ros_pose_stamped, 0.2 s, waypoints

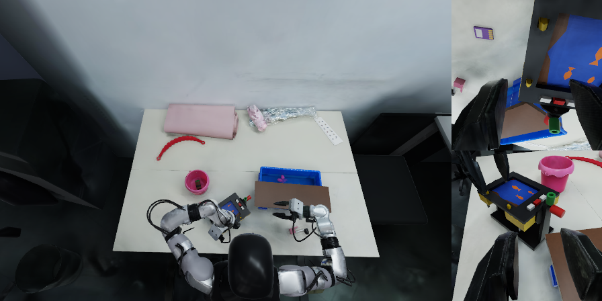R 252 -134 197, 14 93 -34, 99 -15 0, 37. L 210 38 152, 14 -26 -96, 71 70 -9, 53. Camera 15 51 1146, 47 3 -88, 4 -100 -1
right_pose: {position: {x: 0.2517, y: -0.1342, z: 0.1974}, orientation: {x: -0.622, y: -0.532, z: -0.437, w: 0.374}}
right_gripper: {position: 0.0374}
left_pose: {position: {x: 0.2105, y: 0.0380, z: 0.1518}, orientation: {x: 0.376, y: 0.914, z: -0.095, w: 0.116}}
left_gripper: {position: 0.0534}

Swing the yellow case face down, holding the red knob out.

right_pose: {position: {x: 0.2516, y: -0.1341, z: 0.1973}, orientation: {x: -0.621, y: -0.532, z: -0.437, w: 0.374}}
right_gripper: {position: 0.0383}
left_pose: {position: {x: 0.2107, y: 0.0390, z: 0.1583}, orientation: {x: 0.291, y: 0.939, z: -0.148, w: 0.107}}
left_gripper: {position: 0.0537}
